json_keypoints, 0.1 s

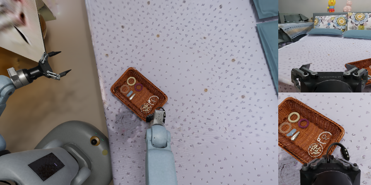R 532 -167 98, 27 20 -94, 59 -81 0, 4. L 419 325 248, 92 -27 -29, -29 -96 0, 104. Camera 453 -126 1166, 10 9 -99, 68 -73 0
{"right": {"points": [499.3, -192.0, 210.6, 524.8, -157.7, 97.9, 539.1, -177.2, 97.8]}, "left": {"points": [308.9, 357.6, 282.7, 401.1, 265.5, 247.6, 436.7, 383.9, 248.2]}}

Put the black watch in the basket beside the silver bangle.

{"right": {"points": [503.5, -162.7, 209.7, 534.3, -135.1, 96.6, 543.8, -152.7, 96.7]}}
